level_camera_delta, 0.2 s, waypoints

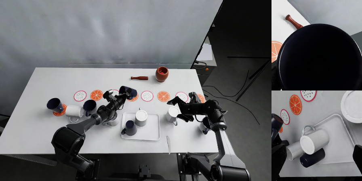R 223 732 354, -51 77 37, 61 64 -48, 98. L -60 782 494, 44 28 85, 56 -83 -2, 83. Camera 952, 0 84 55, 100 0 0

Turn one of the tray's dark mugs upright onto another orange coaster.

R556523483502502475501 L510506523500512530459
